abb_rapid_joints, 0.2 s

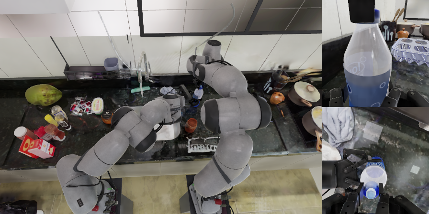R joints 21 11 -25 -113 5 123 -27, 589 -338 220, 0 0 -100, 33 -94 0, 29. L joints -58 57 19 -80 -141 137 138, 592 -348 105, 33 -91 -26, -94 -34 1, 64. Camera -146 -29 1158, 53 -4 -85, -5 -100 1
T_ROB_R: MoveAbsJ [20.9,11.4,-24.8,-113.2,5.5,123.1,-26.8], vmax, fine, tool0;
T_ROB_R: g_MoveTo 29.4;
T_ROB_L: MoveAbsJ [-58.2,57.1,19.3,-80.4,-141.2,136.8,137.8], vmax, fine, tool0;
T_ROB_L: g_MoveTo 63.6;

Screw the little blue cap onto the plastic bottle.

T_ROB_R: MoveAbsJ [21.4,11.9,-25.3,-113.1,6.0,123.2,-26.8], vmax, fine, tool0;
T_ROB_R: g_MoveTo 0.0;
T_ROB_L: MoveAbsJ [-58.3,57.2,19.4,-80.3,-141.3,137.0,137.7], vmax, fine, tool0;
T_ROB_L: g_MoveTo 23.9;
